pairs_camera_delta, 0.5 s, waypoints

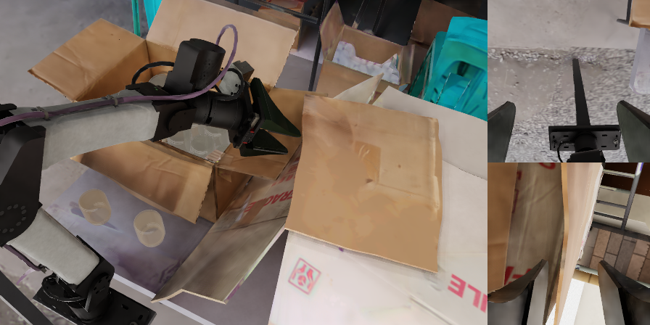R 72 -40 747, 90 14 41, 41 -58 -70, 42. L -585 -311 833, 19 21 96, 89 38 -27, 87. Camera 870, 1 -62 -78

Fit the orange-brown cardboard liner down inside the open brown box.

R: position x=+43 y=+7 z=+20 rotation rx=-0.1 ry=-0.4 rz=+0.1 grip=-1
